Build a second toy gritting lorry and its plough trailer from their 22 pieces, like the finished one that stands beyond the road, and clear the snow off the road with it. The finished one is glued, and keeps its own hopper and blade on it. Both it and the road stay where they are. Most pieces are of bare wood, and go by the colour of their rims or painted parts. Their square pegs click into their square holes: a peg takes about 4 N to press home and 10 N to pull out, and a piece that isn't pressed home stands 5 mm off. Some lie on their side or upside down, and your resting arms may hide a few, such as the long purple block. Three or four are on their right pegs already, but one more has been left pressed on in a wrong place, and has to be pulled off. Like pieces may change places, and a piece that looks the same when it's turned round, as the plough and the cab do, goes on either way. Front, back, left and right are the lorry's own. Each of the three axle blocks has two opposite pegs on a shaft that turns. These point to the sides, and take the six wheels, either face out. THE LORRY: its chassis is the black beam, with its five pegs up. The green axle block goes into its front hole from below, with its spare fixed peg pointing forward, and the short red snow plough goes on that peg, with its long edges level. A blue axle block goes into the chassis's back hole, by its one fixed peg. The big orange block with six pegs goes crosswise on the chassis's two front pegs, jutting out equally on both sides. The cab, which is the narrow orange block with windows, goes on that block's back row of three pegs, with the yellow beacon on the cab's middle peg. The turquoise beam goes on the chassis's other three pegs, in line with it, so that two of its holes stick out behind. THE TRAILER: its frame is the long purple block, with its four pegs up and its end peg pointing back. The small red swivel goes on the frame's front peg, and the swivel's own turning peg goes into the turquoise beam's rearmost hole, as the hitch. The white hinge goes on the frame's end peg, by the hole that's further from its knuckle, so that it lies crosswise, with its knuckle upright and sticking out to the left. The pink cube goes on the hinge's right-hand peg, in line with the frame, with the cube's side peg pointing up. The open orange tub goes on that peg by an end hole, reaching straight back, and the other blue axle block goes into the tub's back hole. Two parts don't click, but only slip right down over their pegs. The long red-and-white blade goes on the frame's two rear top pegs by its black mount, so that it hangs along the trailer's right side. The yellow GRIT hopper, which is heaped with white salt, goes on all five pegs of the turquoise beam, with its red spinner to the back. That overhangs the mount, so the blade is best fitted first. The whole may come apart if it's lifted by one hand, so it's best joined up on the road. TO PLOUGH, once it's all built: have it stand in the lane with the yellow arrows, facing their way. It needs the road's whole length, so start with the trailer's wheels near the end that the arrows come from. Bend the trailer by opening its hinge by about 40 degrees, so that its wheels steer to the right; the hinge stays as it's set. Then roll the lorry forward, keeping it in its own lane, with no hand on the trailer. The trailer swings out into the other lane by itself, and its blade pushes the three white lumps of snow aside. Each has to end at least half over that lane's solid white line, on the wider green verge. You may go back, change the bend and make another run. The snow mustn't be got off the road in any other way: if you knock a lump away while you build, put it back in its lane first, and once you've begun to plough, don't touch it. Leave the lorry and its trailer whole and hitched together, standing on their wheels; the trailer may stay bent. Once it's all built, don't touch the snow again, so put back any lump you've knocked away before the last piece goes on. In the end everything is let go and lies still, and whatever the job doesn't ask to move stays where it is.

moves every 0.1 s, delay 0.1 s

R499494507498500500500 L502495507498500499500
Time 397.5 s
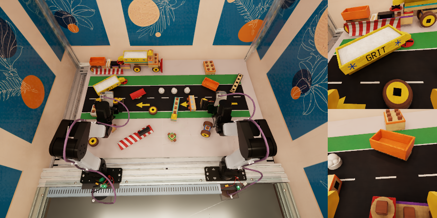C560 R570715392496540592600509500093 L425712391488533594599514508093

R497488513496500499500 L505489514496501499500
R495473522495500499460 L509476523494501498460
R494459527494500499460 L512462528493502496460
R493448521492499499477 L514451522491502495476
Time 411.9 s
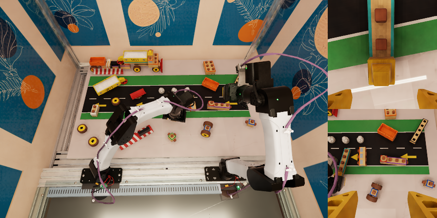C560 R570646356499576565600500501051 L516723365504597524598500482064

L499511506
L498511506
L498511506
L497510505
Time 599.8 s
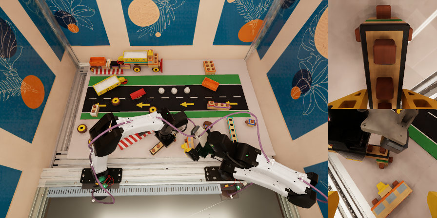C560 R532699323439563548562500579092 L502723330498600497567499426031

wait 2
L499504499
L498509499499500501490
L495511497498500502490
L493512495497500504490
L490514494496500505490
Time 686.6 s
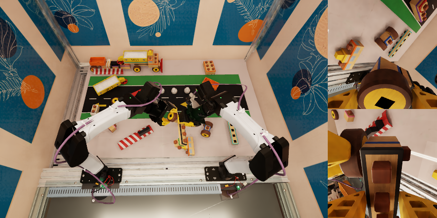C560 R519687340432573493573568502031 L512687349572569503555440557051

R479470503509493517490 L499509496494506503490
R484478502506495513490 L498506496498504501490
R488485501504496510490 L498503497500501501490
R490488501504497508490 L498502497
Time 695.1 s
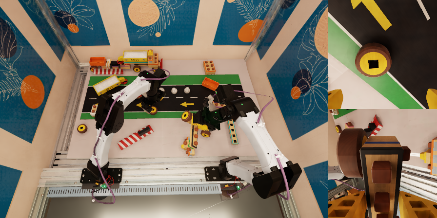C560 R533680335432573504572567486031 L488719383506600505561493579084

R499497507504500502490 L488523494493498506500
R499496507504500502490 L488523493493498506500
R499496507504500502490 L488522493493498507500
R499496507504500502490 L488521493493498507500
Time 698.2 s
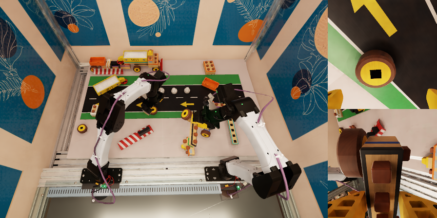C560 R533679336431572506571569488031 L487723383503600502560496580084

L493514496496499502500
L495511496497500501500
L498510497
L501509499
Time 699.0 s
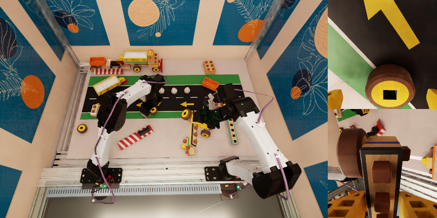C560 R533679336431572506571569488031 L484729381500600498559502581084

L504508503
L504506503
L504505503
L504504503
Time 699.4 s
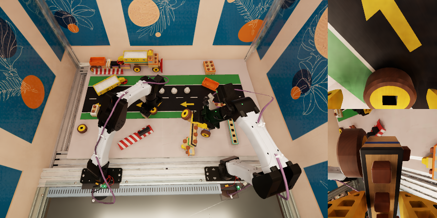C560 R533679336431572506571569488031 L484731381500600498559502581084

L503503503
L503503502
L503503502
L503503502
L503503502
L503503502
L503502502
L503501502
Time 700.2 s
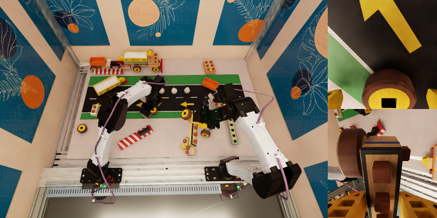C560 R533679337431572507571569488031 L484731381500600498559501581084

L503501502
L503501502
L503501502
L503501502
L503501502
L503501502
L503500501
L502499501
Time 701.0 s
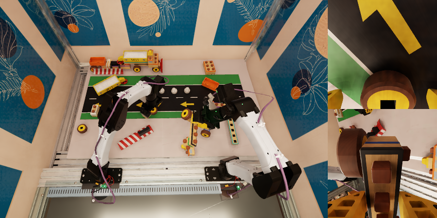C560 R533679337431572507571569488031 L484732381500600498559501581084

L502499501
L502499500
L502499500
L502499500
L502499500
hold
L502499500500500499460
L502499500500500499460
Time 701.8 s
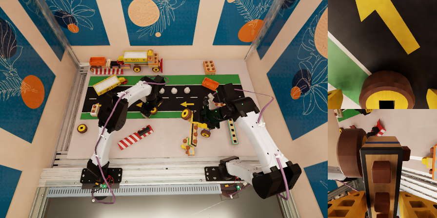C560 R533679337431572507571569488031 L484732382500600499559501581067

L502499500500500499460
L502499500500500499460
L502499500500500499460
L502499500500500499460
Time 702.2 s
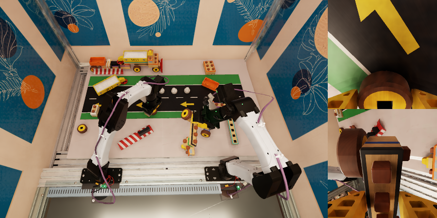C560 R533679337431572507571569488031 L484732382500600499559501581051

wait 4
R497503507501501497490 L501491500
R493505514502501495490 L501482500
R485507526504504491490 L499469498499500498490
R479510536505507489490 L497457494498499495490
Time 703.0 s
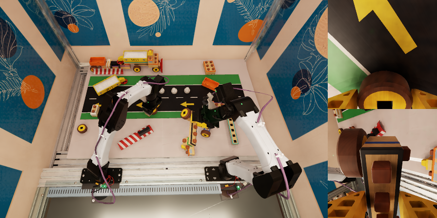C560 R531679339433574508573567491031 L485730383501600500559500581051

R474511541507510489490 L493453486495498491490
R472509544509513490490 L490448480494498488490
R474506542510514491490 L491445480495498486490
R471503542511515494490 L492445475495499484490
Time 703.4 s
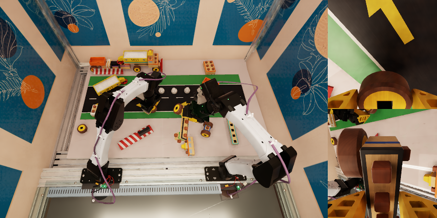C560 R522682347442580515580560491031 L484721381511599496556497583051

R469501541511516496490 L492450469493500483490
R470500537511515497490 L492457468492500485490
R470498534511515499490 L493454467492500483490
R470497532511515500490 L493451465493500481490
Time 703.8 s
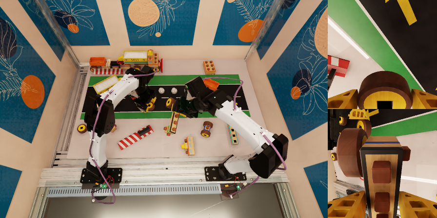C560 R512682355447581526581557490031 L481710376525596492553494585051

R475496528509514501490 L494455467494501483490
R477495525508513501490 L495452466495501481490
R479495523508512502490 L496451465495500480490
R482495520507510502490 L496458466495500482490
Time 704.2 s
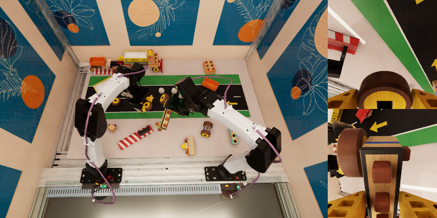C560 R505681359449578535580558487031 L479700370541591488549489586051

R485495517506508501490 L496454465496500481490
R488493516505507501490 L497452464496501479490
R489494514504506500490 L498457466496501481490
R492496512503505500490 L497455464497500480490
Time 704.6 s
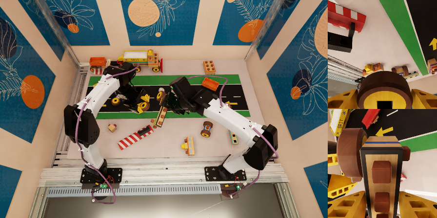C560 R501679361449577538579560486031 L477689364555583487545484588051

R494500511503505500490 L498455463497500479490
R496502509502504499490 L498458465498501481490
R496503508502504499490 L500460467499501481490
R496503508502504499490 L502466468499501483490
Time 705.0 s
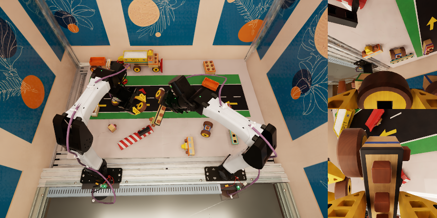C560 R500678362448576539578560486031 L475680358567573488540478589051

R496503508502504499490 L503471470499501485490
R497503509502504499490 L506479475499501488490
R497503509502504499490 L508486480500501490490
R497502509502504499490 L509492484500501492490
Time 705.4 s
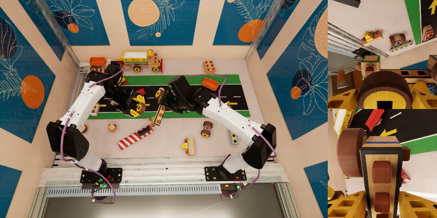C560 R500678362449576539579560486031 L476677352573567486538477590051

R497502508502504499490 L509491488501501493490
R497503508502504499490 L510490491503501493490
R497503508502504499490 L511490491503501494490
R497503508502503499490 L512491490503501494490
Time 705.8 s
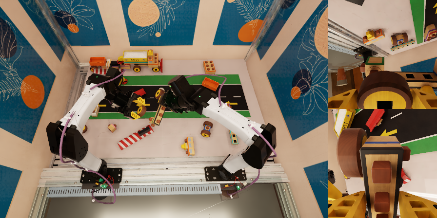C560 R500678362449576539578560485031 L477679351574566485537478590051

R497503508502503499490 L511490491503501494490
R497503508502503499490 L509489492503501494490
R497503508502504499490 L507487493503501494490
R497503508502504499490 L506487492503501494490
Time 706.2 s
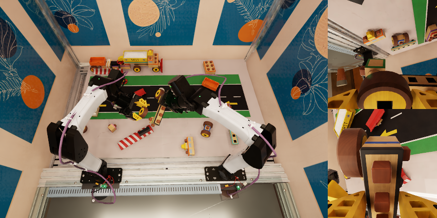C560 R500678362449576540579560485031 L478680351574566485537478590051

R497503507502503499490 L506487491503501495490
R498501507502503500490 L506487490503501495490
R498500506502502500490 L506486490503501495490
R498500506502502500490 L505486491503501495490
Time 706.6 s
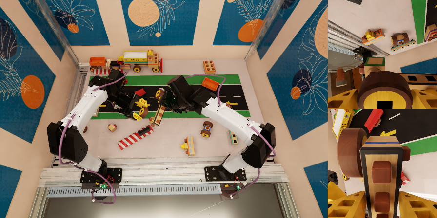C560 R500679362450577540579560485031 L478680351574565485537478590051

R497500506502502500490 L504486491503501495490
R497500506502503500490 L504486491503501495490
R498500506502503500490 L504486491503501495490
R498500506502502500490 L504487491503501495490
R498500506502502500490 L504487491502501495490
R497500506 L504487491502501495490
R497500506502502500490 L505486492502502495490
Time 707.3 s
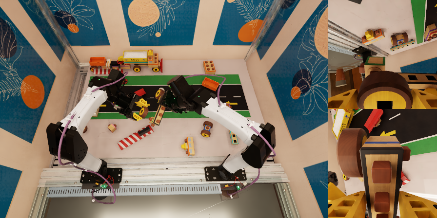C560 R500679362450577540579560485031 L478680351574565486537478590051

R497500506502502500490 L505486492502502495490
R498500506502502500490 L505486492503501495490
R498501506 L505486492503501495490
R497501506 L505486492503502495490
R497501506 L504486492503502495490
R498500506502502500490 L504486492503502495490
R497501506 L505486492503502495490
R497501506 L505486492503502495490
R497501506 L505486492503501495490
R497501506 L505486492503502495490
R497501506 L505486492503502495490
R498500505 L504486492503502495490
R498499504 L505486492503502495490
R499499503 L505486492503502495490
R499499502 L505486492503502495490
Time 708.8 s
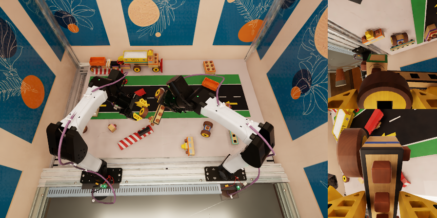C560 R499679363450576541579559485031 L478680351574565486537478590051

L505486492503502495490
L505486492503502495490
L504487493503501495490
L503491495502501496490
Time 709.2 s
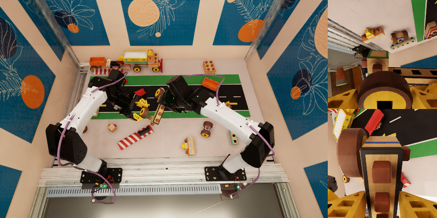C560 R499679364451576542579560485031 L479678349576564486537475590051

L501496497
L503503498
L504506497499501498490
L504506496499501497490
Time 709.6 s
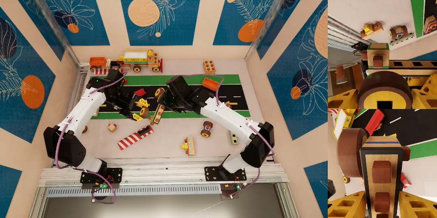C560 R499679364451576542579560485031 L480678348577562486537474589051

L503503498
L502500499
L502498500
hold
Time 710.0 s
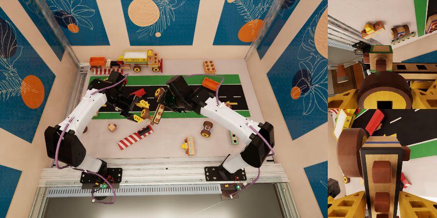C560 R499679364451576542579560485031 L480678348578561485537474589051

hold
hold
L500504499
L500508499
L500510500
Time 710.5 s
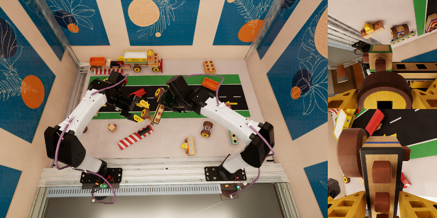C560 R499679364451576542579560485031 L480679348578561485537474589051

L500509502
L501507502
L503507501
L503507500
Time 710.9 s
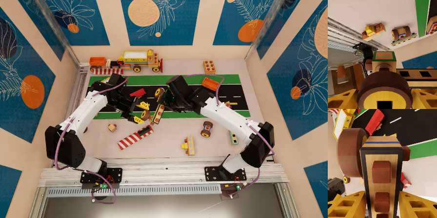C560 R499679364451576542579560485031 L481682348578560485537474589051

L503504500
L501502501
hold
hold
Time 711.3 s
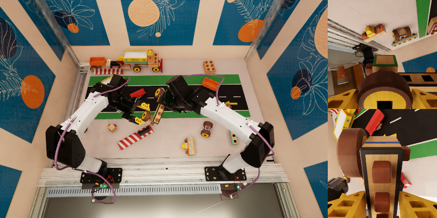C560 R499679364451576542579560485031 L481683348578560485537474589051

hold
hold
L502501500
L503503499500500501490
L503502499
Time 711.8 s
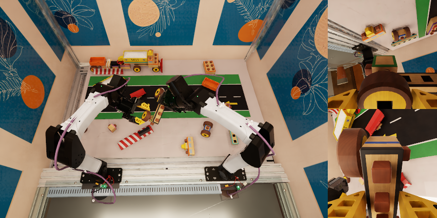C560 R499679364451576542579560485031 L482683347578560485537474589051

L502502500
hold
L499501501
L499501501
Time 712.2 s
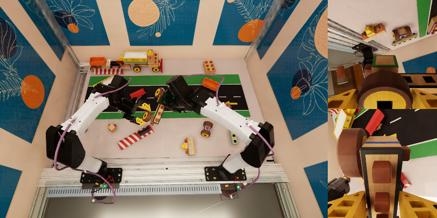C560 R499679364451576542579560485031 L482684347578560485537474589051

hold
hold
hold
hold
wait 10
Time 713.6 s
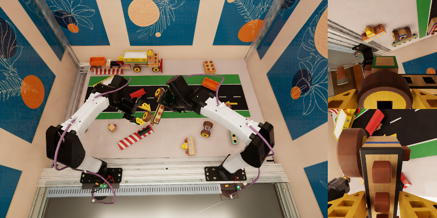C560 R499679364451576542579560485031 L482684347578561485537474589051

hold
L500500501
L500500501
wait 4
L501502500
L502503499
L503503498
L503504498
L503505498
